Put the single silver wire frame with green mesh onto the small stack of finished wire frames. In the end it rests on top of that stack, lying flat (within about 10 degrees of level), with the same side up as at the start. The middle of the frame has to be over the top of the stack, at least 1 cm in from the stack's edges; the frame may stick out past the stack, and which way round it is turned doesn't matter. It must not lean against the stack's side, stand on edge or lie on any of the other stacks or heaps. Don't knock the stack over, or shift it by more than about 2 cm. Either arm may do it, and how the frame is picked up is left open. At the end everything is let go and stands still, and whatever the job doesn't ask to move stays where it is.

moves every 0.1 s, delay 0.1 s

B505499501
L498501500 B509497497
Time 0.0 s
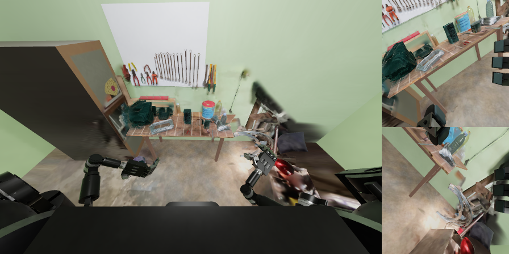C543 R624685373481577561402491481114e618643266 L402693360472533590596504528114e386643271 E500543

L498501500 B514495495
B517493493
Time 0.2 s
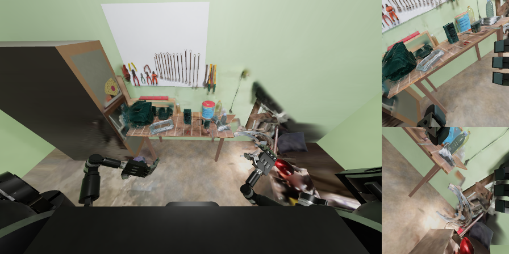C543 R624685373481577561402491481114e618643265 L402693360472533590596504528114e386643271 E500543

L498501499 B518493493
L498501499 B518492492
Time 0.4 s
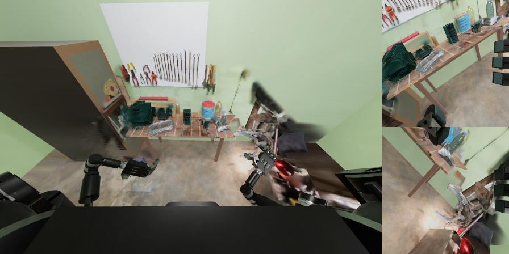C543 R624685373481577561402491481114e618643265 L402693360472533590596504528114e386643271 E500543

B518492491
B518492491
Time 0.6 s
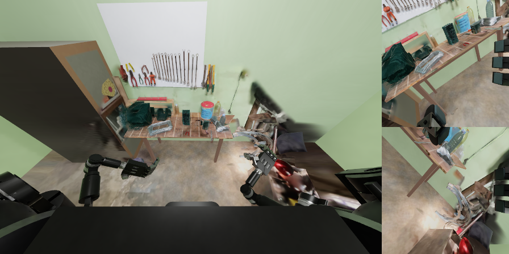C543 R624685373481577561402491481114e618643265 L402693360472533590596504528114e386643271 E500543

B519492491
B519492491
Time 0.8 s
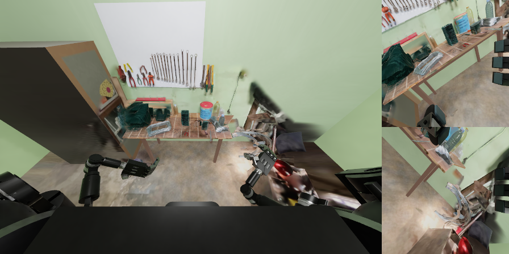C543 R624685373481577561402491481114e618643265 L402693360472533590596504528114e386643271 E500543

B519492491
B519492491
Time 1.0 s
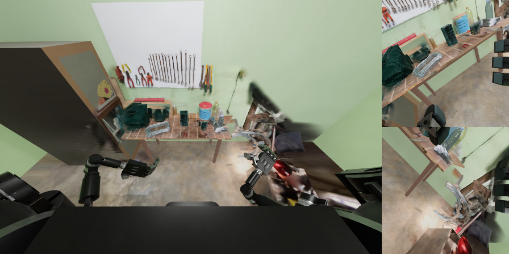C543 R624685373481577561402491481114e618643265 L402693360472533590596504528114e386643271 E500543

B518492491
B518492491
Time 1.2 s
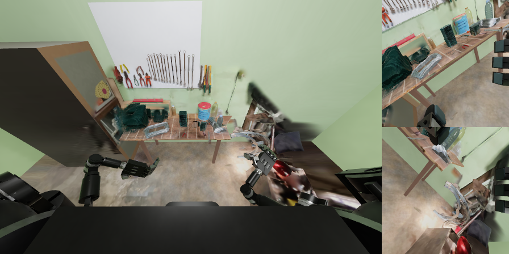C543 R624685373481577561402491481114e618643265 L402693360472533590596504528114e386643271 E500543

B518493491
B518493491
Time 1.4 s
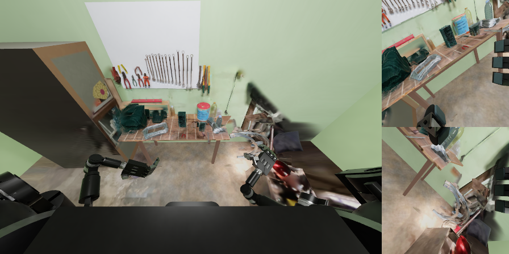C543 R624685373481577561402491481114e618643265 L402693360472534590596504528114e386643271 E500543

B518493491
B518492491
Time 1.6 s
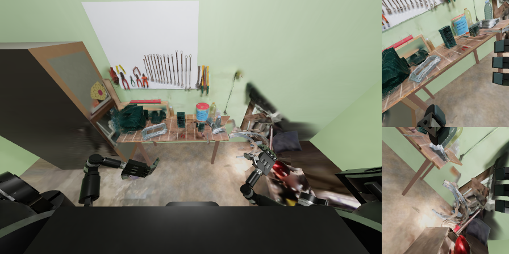C543 R624685373481577561402491481114e618643265 L402693360472534590596504528114e386643271 E500543

B518492492
B519492492
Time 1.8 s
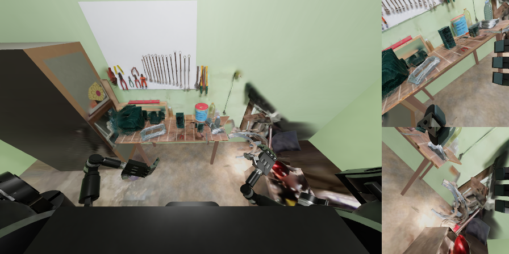C543 R624685373481577561402491481114e618643265 L402693360472534590596504528114e386643271 E500543

B519492491
B519492491
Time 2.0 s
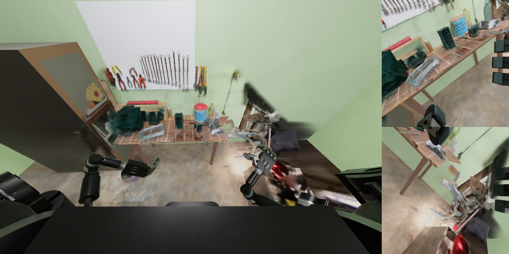C543 R624685373481577561402491481114e618643265 L402693360472534590596504528114e386643271 E500543

B519492491
B518492491
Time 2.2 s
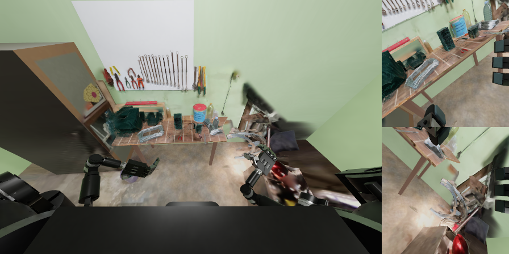C543 R624685373481577561402491481114e618643265 L402693360472534590596504528114e386643271 E500543

B518492491
B518492491
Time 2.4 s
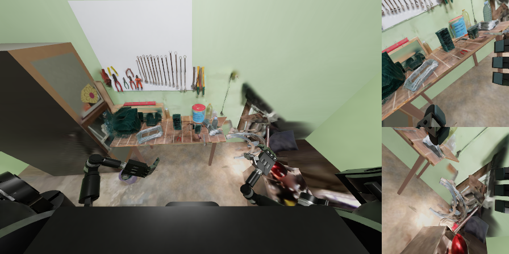C543 R624685373481577561402491481114e618643265 L402693360472534590596504528114e386643271 E500543

B518493491
B518493491
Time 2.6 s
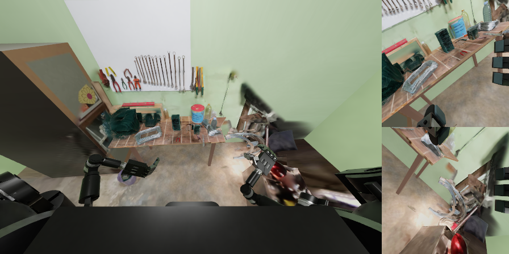C543 R624685373481577561402491481114e618643265 L402693360472534590596504528114e386643271 E500543

B519493491
B519492491
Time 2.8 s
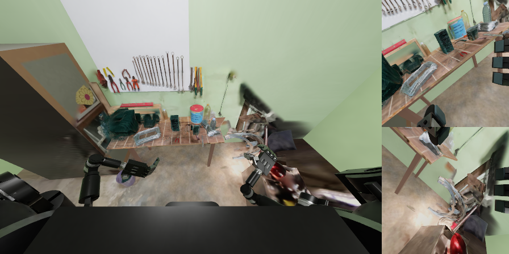C543 R624685373481577561402491481114e618643265 L402693360472534590596504528114e386643271 E500543

B519492491
B519492491
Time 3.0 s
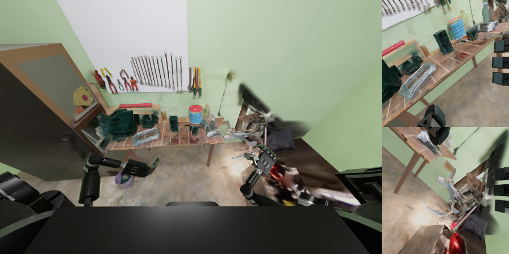C543 R624685373481577561402491481114e618643265 L402693360472534590596504528114e386643271 E500543

B518492491
B518492491
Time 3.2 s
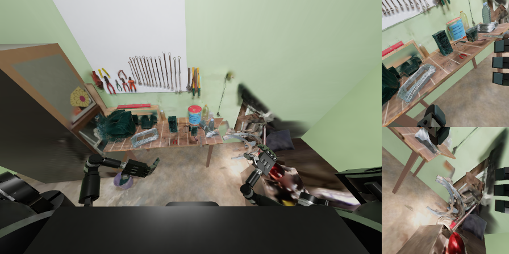C543 R624685373481577561402491481114e618643265 L402693360472534590596504528114e386643271 E500543

B518492491
B518492491
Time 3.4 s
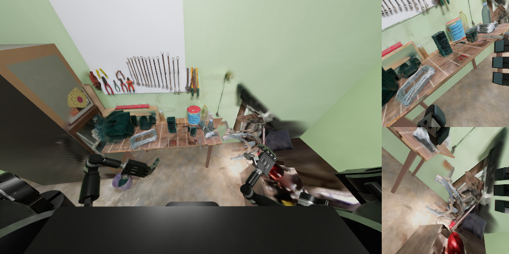C543 R624685373481577561402491481114e618643265 L402693360472534590596504528114e386643271 E500543

B518493491
B519493491
